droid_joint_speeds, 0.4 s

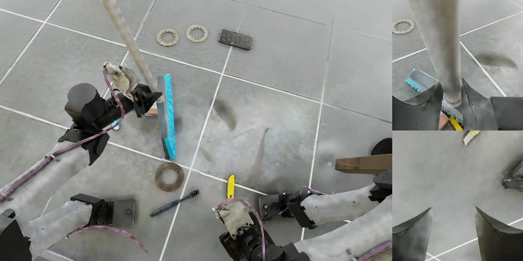R joints 117 76 58 -71 15 83, -86 -120 117, 21 14 -97, 55 -84 0, 52. L joints -16 73 33 32 35 4, 335 116 197, 62 -77 -12, -78 -63 2, 22. Camera 30 21 737, 32 -3 -95, -3 -100 2

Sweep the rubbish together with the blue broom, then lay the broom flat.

[0.00, 0.00, 0.00, 0.00, 0.00, 0.00, 0.40, 0.41, 0.02, 0.03, -0.09, 0.55, 0.12, 1.00]
